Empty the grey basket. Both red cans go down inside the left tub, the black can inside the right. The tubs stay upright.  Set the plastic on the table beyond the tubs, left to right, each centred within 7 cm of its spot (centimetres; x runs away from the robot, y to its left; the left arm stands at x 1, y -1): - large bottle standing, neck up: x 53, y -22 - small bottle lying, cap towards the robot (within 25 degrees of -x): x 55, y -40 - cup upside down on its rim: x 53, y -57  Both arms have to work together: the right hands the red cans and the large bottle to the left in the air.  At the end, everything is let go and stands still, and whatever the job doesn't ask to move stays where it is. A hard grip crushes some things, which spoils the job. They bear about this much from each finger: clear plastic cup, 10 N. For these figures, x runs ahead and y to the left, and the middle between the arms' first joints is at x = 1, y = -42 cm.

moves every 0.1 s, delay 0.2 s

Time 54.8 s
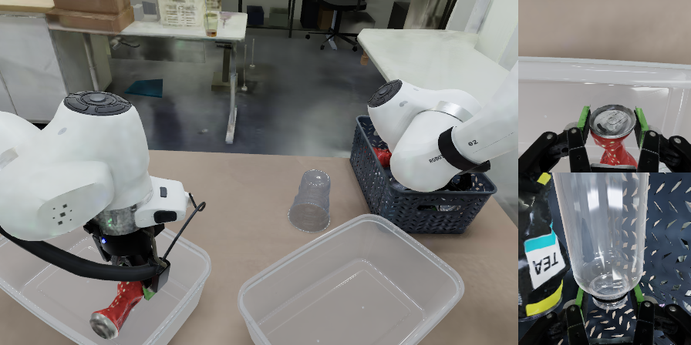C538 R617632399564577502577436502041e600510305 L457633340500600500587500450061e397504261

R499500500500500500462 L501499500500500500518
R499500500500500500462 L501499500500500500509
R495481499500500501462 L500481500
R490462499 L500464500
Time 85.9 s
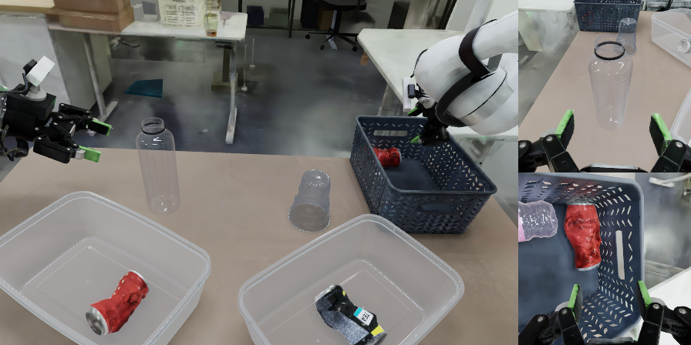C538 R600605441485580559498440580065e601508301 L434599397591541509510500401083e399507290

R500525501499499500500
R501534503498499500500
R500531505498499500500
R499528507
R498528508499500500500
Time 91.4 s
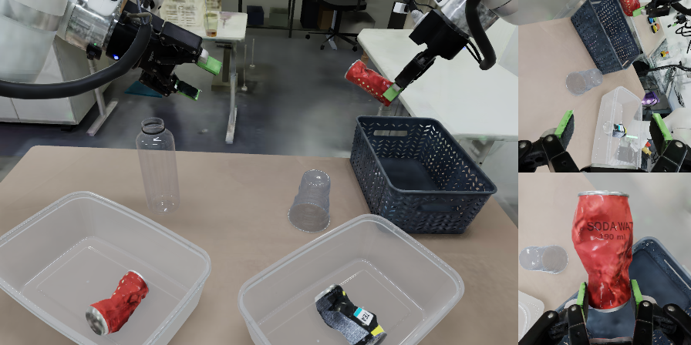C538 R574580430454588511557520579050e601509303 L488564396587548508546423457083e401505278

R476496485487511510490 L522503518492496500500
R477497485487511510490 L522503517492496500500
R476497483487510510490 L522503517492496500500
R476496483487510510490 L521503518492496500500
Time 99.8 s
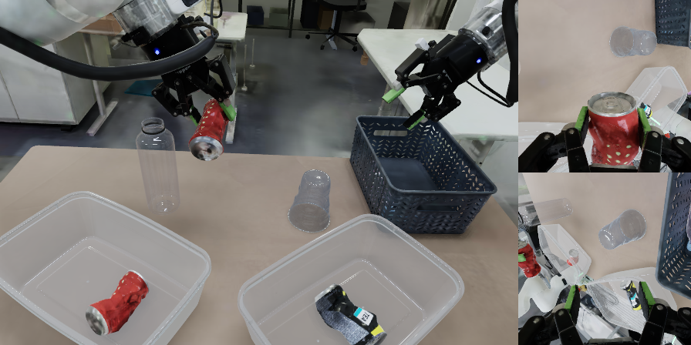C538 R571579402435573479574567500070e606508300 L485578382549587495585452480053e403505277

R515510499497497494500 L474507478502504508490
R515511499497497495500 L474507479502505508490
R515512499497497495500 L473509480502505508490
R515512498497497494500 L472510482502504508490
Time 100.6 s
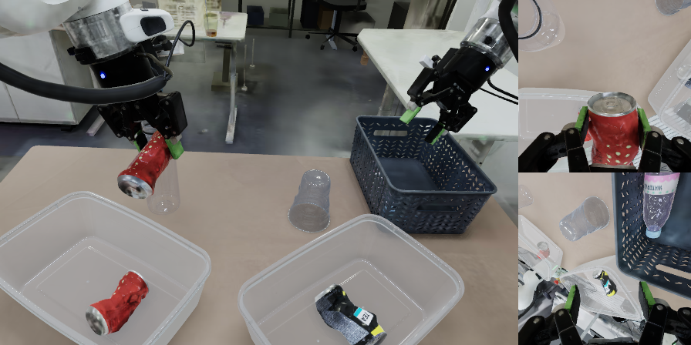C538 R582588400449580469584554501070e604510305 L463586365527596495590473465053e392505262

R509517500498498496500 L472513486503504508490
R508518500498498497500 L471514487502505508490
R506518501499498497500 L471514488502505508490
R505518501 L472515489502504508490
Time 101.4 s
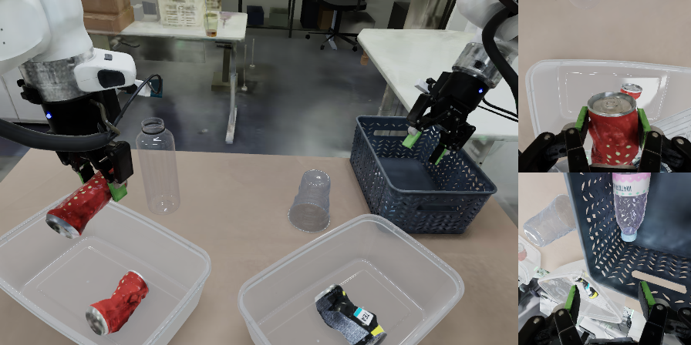C538 R586599399455582465587549503070e602512309 L445595356510599498589490455053e386507251

R501509501500500499500 L488504496501501503490
R500505501 L491503497501501503490
R500505501 L491504498501502503490
R500506500 L491505497501502503490
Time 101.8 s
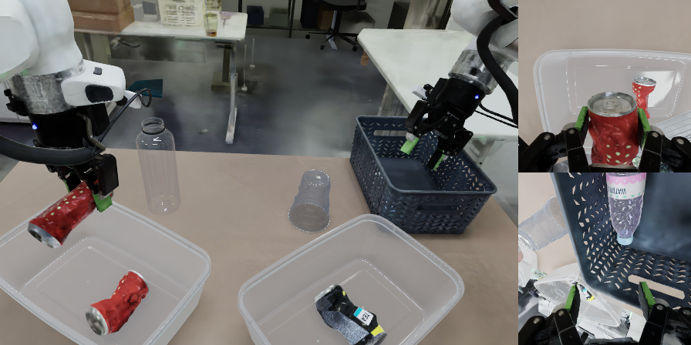C538 R587602399456583464588548503070e602513310 L439598354504600499588496452053e385508248

R501507501 L492503497
R500506501499499499500 L492502498501501502490
R500506501 L492503498
R500505501 L493503498501501502490
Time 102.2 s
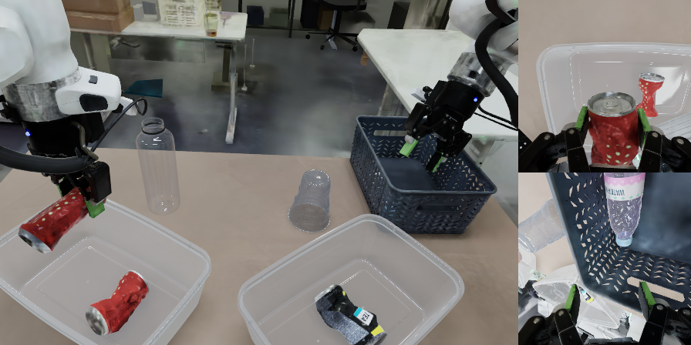C538 R587604399457583464588547503070e602513311 L437599352502600500587498451053e385509246

R501503501 L495502499
R501502501 L497500500
R501502501 L498499501
R501502501 L498499501
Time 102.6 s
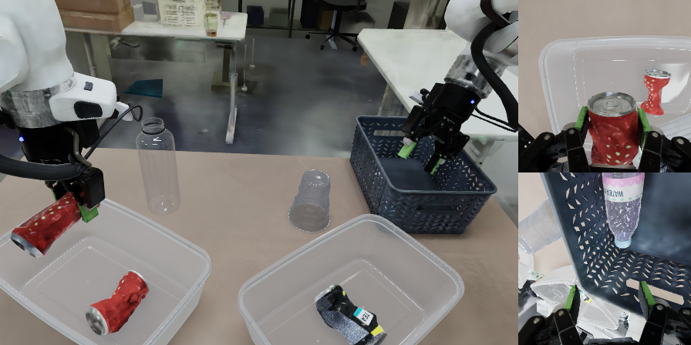C538 R586605399458583463588547503070e601513311 L435600352500600500586500450053e384509245

R501502501 L498499501
hold
hold
hold
hold
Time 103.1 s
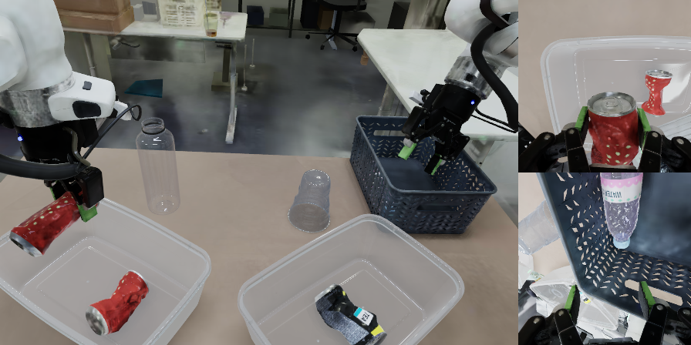C538 R587605399458583463588547503070e601514312 L435600352500600500586500450053e384509245

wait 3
R500510500500500499479 L501513500
R499521499500500498479 L501525500
R499530499500499498483 L501534501
R500529499501498498492 L501532501
R500526499501499497500 L501529501
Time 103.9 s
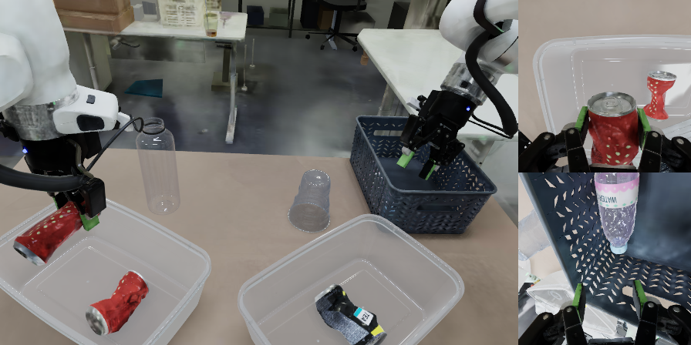C538 R586613399459583463589545503049e600515313 L435608351500600500586500450053e386508247

R498525497 L501530501500499500490
R495526494 L501531501
R494524494500499499500 L501529501
R496515496 L501518501
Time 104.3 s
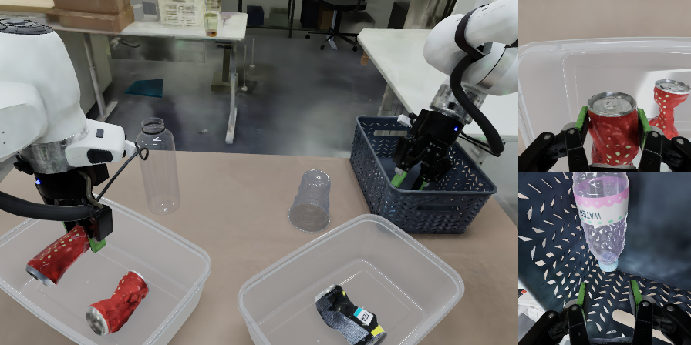C538 R585625398462584462590543504050e598516316 L435622351500600500587500450053e389506252

R495510496 L500514501
R496510495 L500514501
R495512494 L500518500
R495509496 L501513501
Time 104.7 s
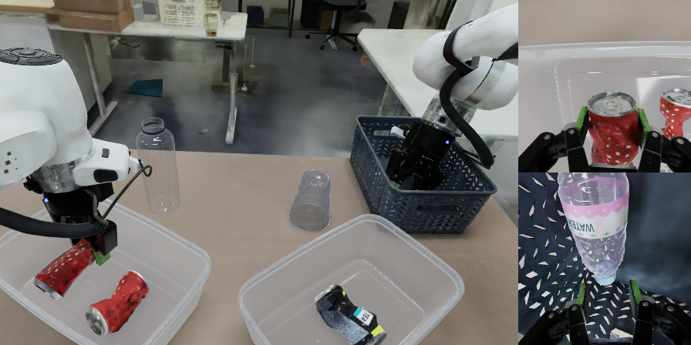C538 R584629396462584462590542505050e597517316 L435628351500600500587500450053e391506256

R497506497 L501508501
R498506497 L500507501
R498506497 L500509501
R497506497 L500509501
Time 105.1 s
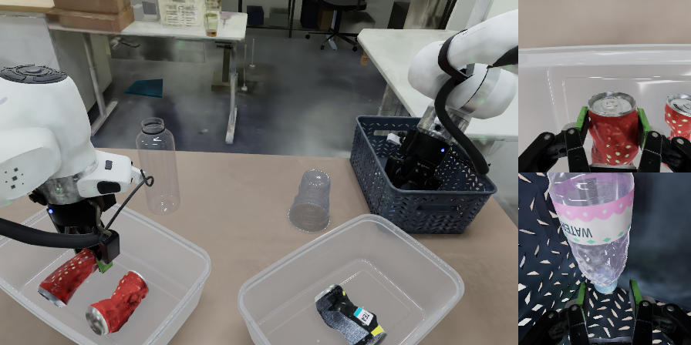C538 R582632395462585462590542505050e597517316 L435632351500600500587500450053e393505259

R497506497 L500509501
R498506497 L500507501
R499503499 L500504501
hold
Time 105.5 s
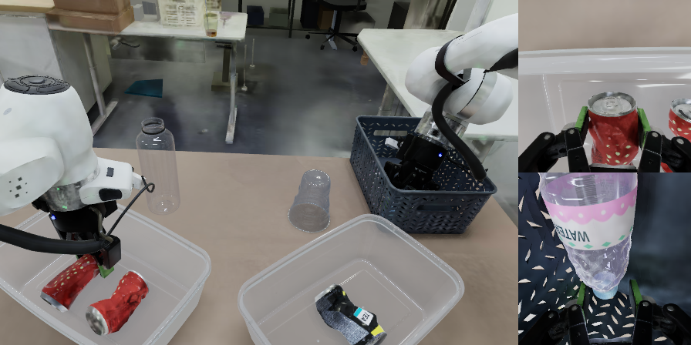C538 R581635394462585462590542505050e596517316 L435635351500600500587500450053e394505261

hold
hold
R499500500501500500460 L500501500500500500516
R499500500500500500460 L500501500500500500516
R500500499500500500460 L500501500500500500516
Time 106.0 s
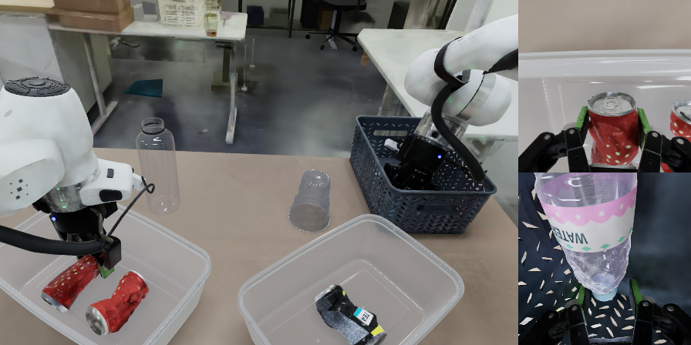C538 R581635394462585462590542505047e596517316 L435635351500600500587500450053e394505261

R501499499500500500464 L501500500500500500510
R501499499500500500470
R501499499500500500470
R504481501500500499470 L501480500
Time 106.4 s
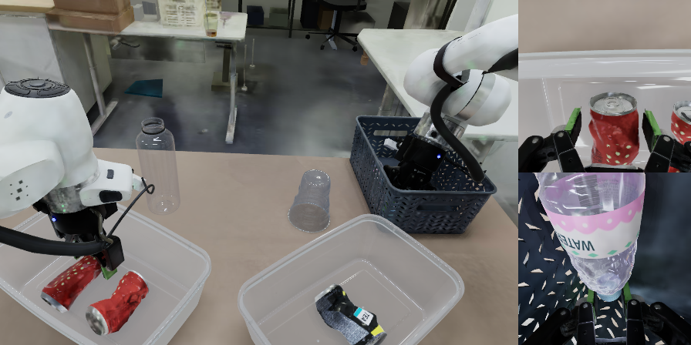C538 R581635394462585463590542505030e597517315 L435635351500600500587500450069e393505260

R506462504 L501460500
R507443504500500496490 L500443499
R506442501500500493490 L500443497
R503446499500500491490 L501446498
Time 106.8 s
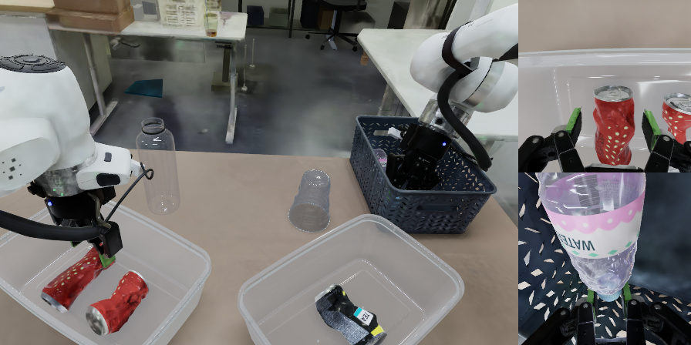C538 R583621396464586463591541505030e598514312 L435621352500600501587501450068e390506254

R501446499499500490490 L501445498
R494451498499500490490 L501453498
R484456497500500491490 L501463498
R474472495500500493490 L501483498
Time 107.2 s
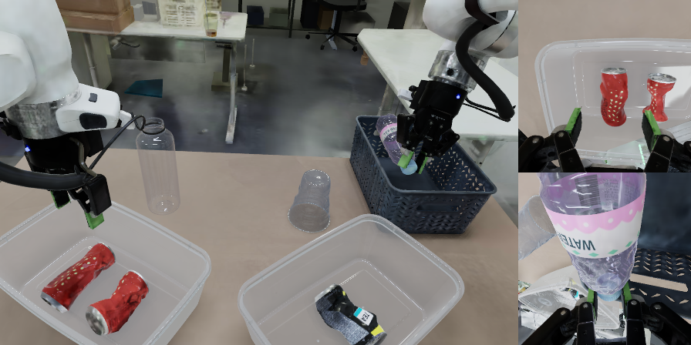C538 R582599396475590464596528505030e600510305 L435599352500600501587501450068e386509246

R473483495499501494490 L501495497
R472494495499501496490 L501502497
R470497495500500496490 L502500499
R469499495500500497490 L501499499
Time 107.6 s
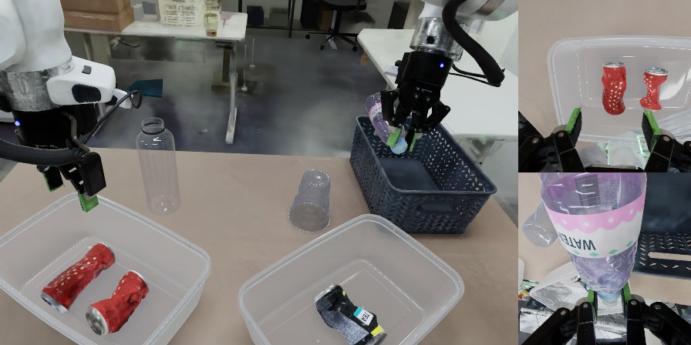C538 R570590395482591463598521504030e598510303 L435595352499600500587501450068e385509244

R469501495500500497490 L501499499
R470502496500501497490 L501499498
R469502496 L501499498
R468500496501501498490 L501499498
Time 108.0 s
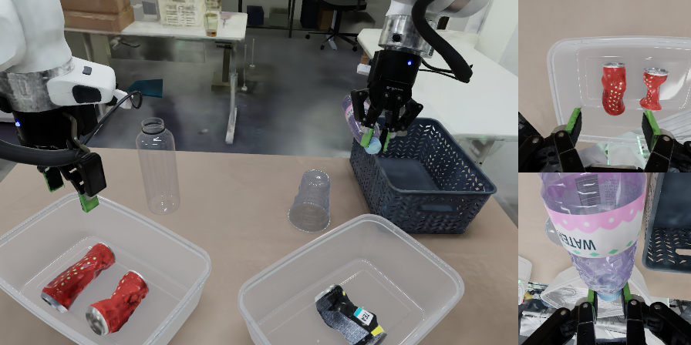C538 R556590392486592463599517504030e594510303 L435595352499600500587501450068e385509244

R468500496500501497490 L501499498
R468501496 L501499498
R469501496500500497490
R469501496
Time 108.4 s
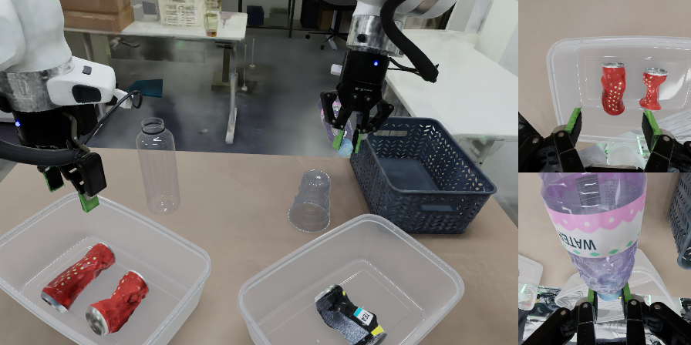C538 R541591390489593464599513504030e590511304 L435595352500600500587500450068e385509244

R468500495500501497490
R468501496500501497490
R468501496
R469499496500501498490
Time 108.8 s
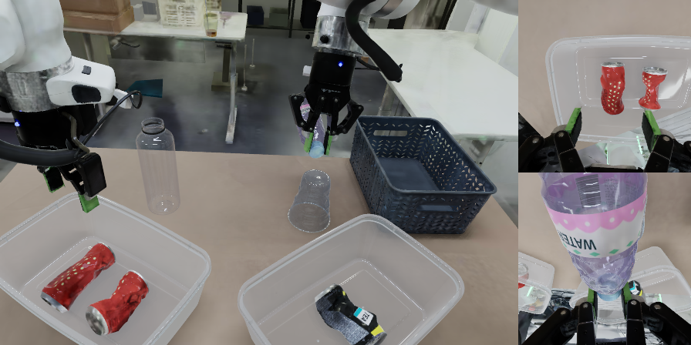C538 R527592388492593464599510503030e585514306 L436595351500600500587500450068e385509244

R469500495500501497490
R468503496500500497490
R468505496500500497490
R472510497499501497490
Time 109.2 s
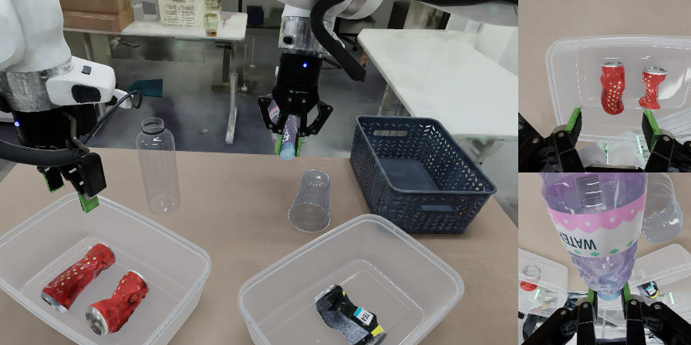C538 R513593385495593465600507503030e578518308 L435595351500600500587500450068e385509244

R473513496
R477521497500500498490
R481525498
R488529500
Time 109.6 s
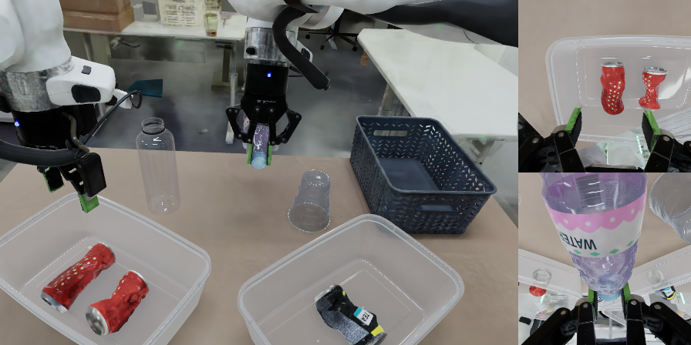C538 R502600384497593464600504503030e573523311 L435595351500600500587500450068e385509244

R494531501
R498533500
R499533499
R500533500
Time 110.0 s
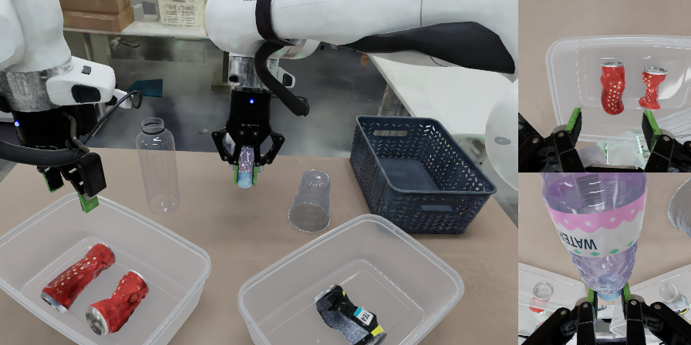C538 R499613383498593464600503502030e569526313 L435595351500600500587500450068e385509244

R501531501
R501519501
R500515500
R500513500
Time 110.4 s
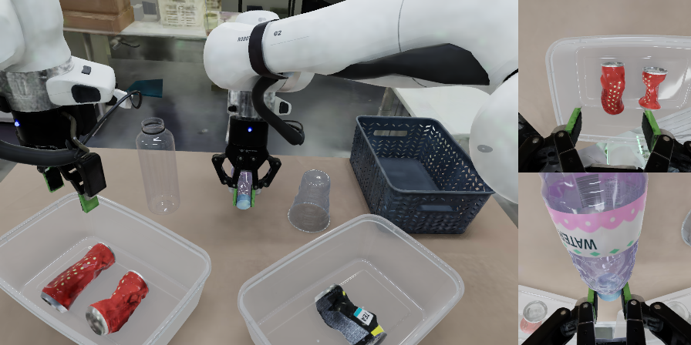C538 R499624384498593464600503502030e568527314 L435595351500600500587500450068e385509244

R501518500
R500514501
R500509500
R500506500
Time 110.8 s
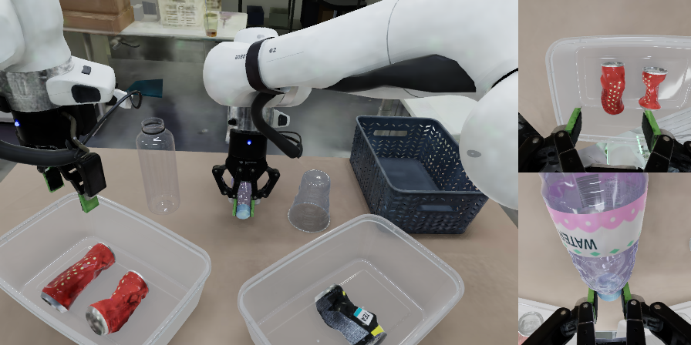C538 R499630384498593464600503502030e567529315 L435595351500600500587500450068e385509244

R501508500
R501508501
R500507500
R500507500
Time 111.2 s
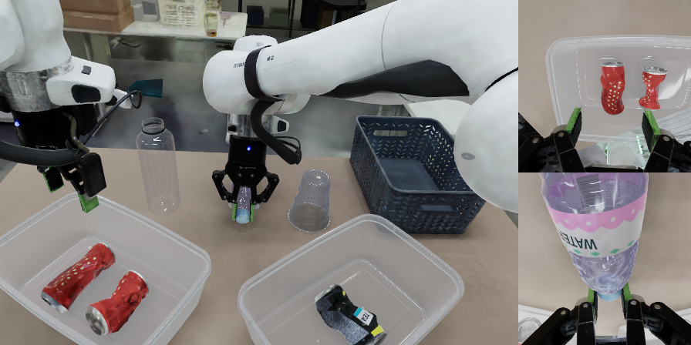C538 R499633384498593464600503502030e566530316 L435595351500600500587500450068e385509244

R500504500
hold
hold
hold
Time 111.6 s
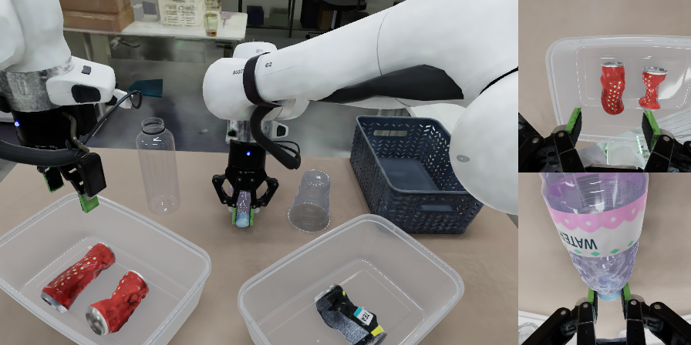C538 R499635383498593464600504502030e566530316 L435595351500600500587500450068e385509244

hold
R500500500500501499520
R500500500500501499520
R501500500500500499520
R501500500500500500513
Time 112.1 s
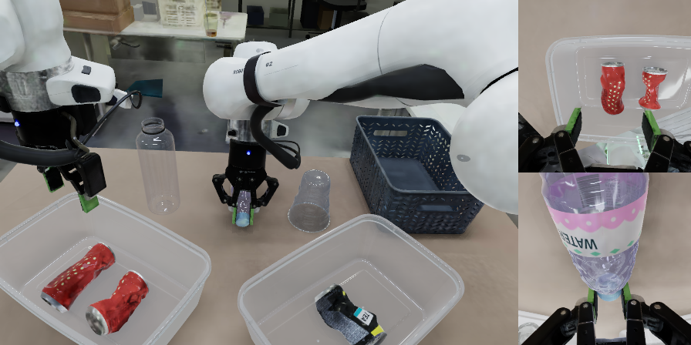C538 R499635384497593464600503502042e566530316 L435595351500600500587500450068e385509244

R501483500
R500466500
R501450497
R502450495
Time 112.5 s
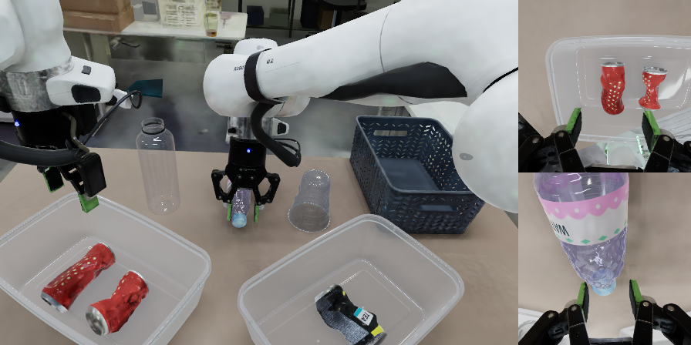C538 R499628384497593464600504502050e568528315 L435595351500600500587500450068e385509244

R501455492
R500455490
R501461490
R502468491
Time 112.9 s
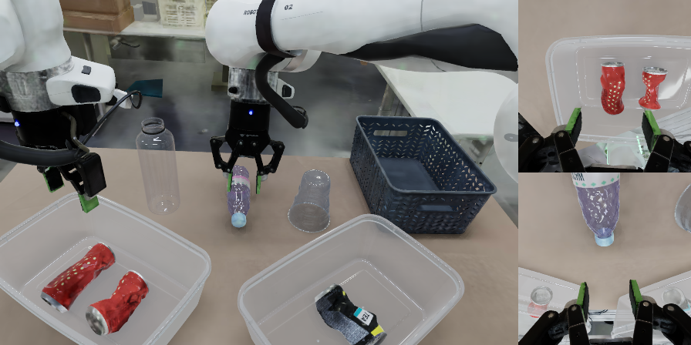C538 R499605380497593464600504502050e572523311 L435595351500600500587500450068e385509244

R501486496
R500498499
R500504500
R500502500
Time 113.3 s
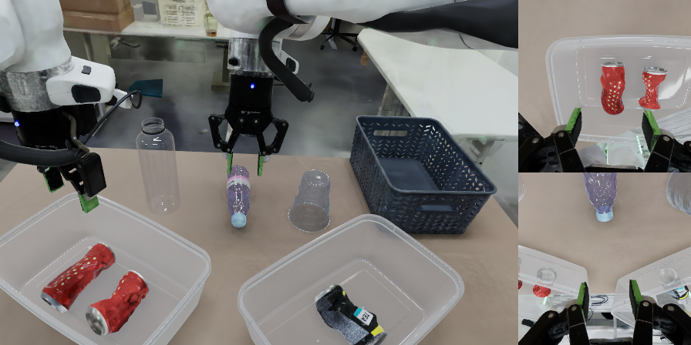C538 R499599379497593464600504502050e573521309 L435595351500600500587500450068e385509244

hold
hold
hold
hold
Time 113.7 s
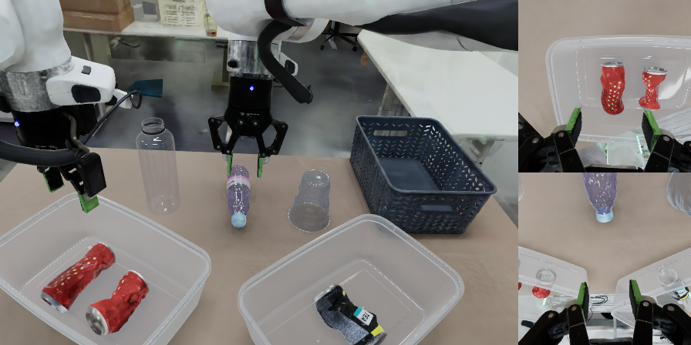C538 R499600379497593464600504502050e573521309 L435595351500600500587500450068e385509244

hold
hold
hold
hold
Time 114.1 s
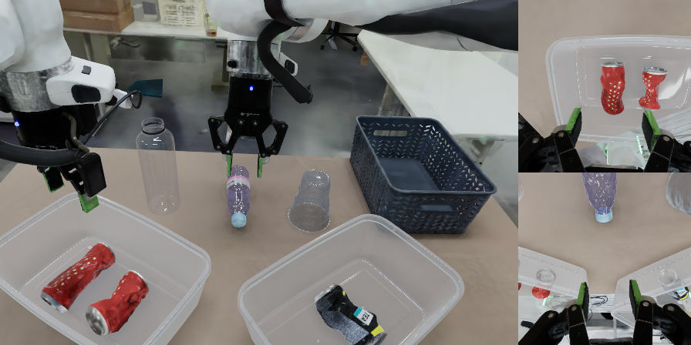C538 R499600379497593464600503502050e573521309 L435595351500600500587500450068e385509244

hold
hold
hold
hold
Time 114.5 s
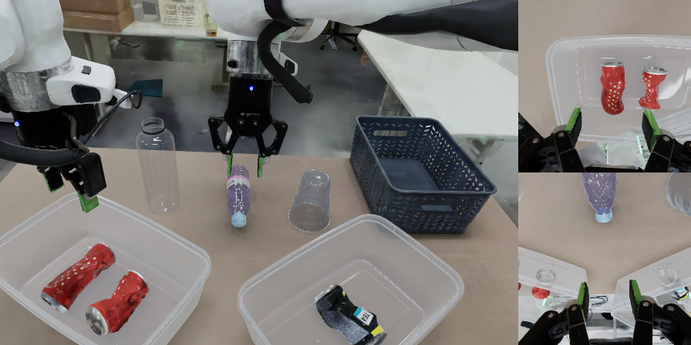C538 R499600379497593464600503502050e573521309 L435595351500600500587500450068e385509244

hold
hold
hold
hold
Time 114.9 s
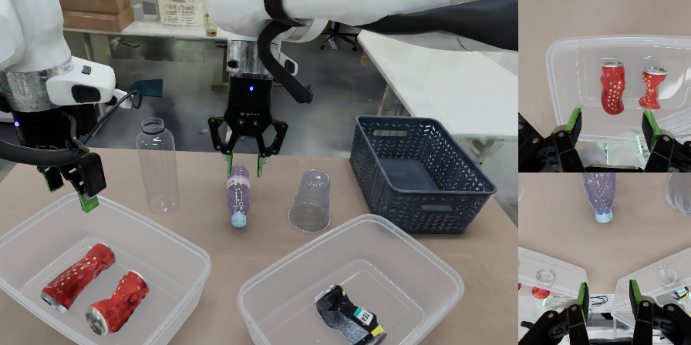C538 R499600379497593464600503502050e573521309 L435595351500600500587500450068e385509244

done
